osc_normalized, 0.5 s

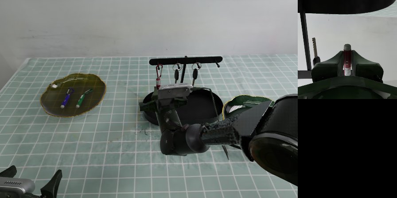R 456 -5 113, 98 15 -10, -15 99 -2, 13. L 172 280 124, 93 -7 -36, 9 100 3, 100. Camera 8 23 527, 70 1 -71, 0 -100 -1

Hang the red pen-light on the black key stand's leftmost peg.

[0.088, 0.009, -0.011, 0.000, 0.000, 0.000, 1.00, 0.000, 0.000, 0.000, 0.000, 0.000, 0.000, -1.00]
